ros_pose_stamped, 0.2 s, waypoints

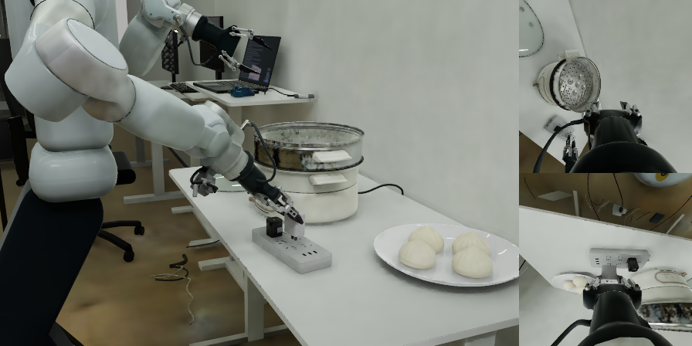R 411 -275 97, 69 10 -71, -15 99 -1, 48. L 465 34 404, 80 -40 -44, 40 -19 90, 66. Camera -47 -1260 501, 35 90 -27, 93 -36 0
right_pose: {position: {x: 0.4107, y: -0.2750, z: 0.0975}, orientation: {x: -0.069, y: 0.923, z: 0.025, w: 0.377}}
right_gripper: {position: 0.0478}
left_pose: {position: {x: 0.4652, y: 0.0337, z: 0.4037}, orientation: {x: 0.722, y: 0.449, z: 0.274, w: 0.450}}
left_gripper: {position: 0.0661}

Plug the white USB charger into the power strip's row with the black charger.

right_pose: {position: {x: 0.4107, y: -0.2750, z: 0.0935}, orientation: {x: -0.069, y: 0.923, z: 0.025, w: 0.377}}
right_gripper: {position: 0.0031}
left_pose: {position: {x: 0.4656, y: 0.0331, z: 0.4030}, orientation: {x: 0.723, y: 0.449, z: 0.274, w: 0.447}}
left_gripper: {position: 0.0662}
